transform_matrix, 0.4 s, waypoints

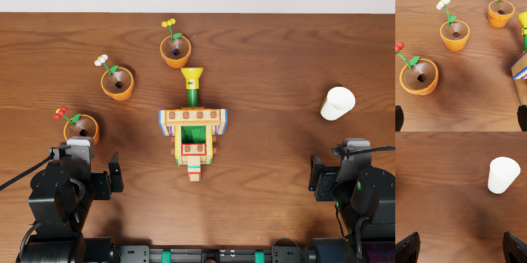R 208 -246 223, 81 1 -59, 2 -100 0, 66. L 208 248 233, 82 -2 -57, -1 -100 2, 90. Camera 24 31 901, 34 0 -94, 0 -100 0
right matrix: 0.587 0.016 0.809 0.208 0.007 -1.000 0.015 -0.246 0.809 -0.003 -0.588 0.223; gripper: 0.066
left matrix: 0.572 -0.012 0.820 0.208 0.006 -1.000 -0.019 0.248 0.820 0.016 -0.572 0.233; gripper: 0.090

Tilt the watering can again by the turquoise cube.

right matrix: 0.588 0.017 0.809 0.208 0.008 -1.000 0.015 -0.247 0.809 -0.002 -0.588 0.223; gripper: 0.067
left matrix: 0.570 0.020 0.821 0.207 0.016 -1.000 0.013 0.253 0.822 0.006 -0.570 0.226
